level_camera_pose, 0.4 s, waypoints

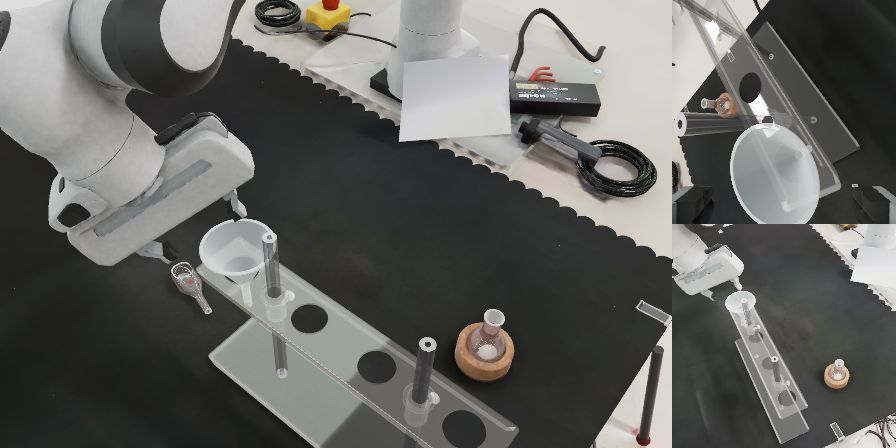R -148 544 506, 48 87 9, -84 49 -22, 78. Camera 813, 0 72 69, 100 0 0
R463636377548587509416549478078

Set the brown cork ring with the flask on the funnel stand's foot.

R492632387538591482411531467078
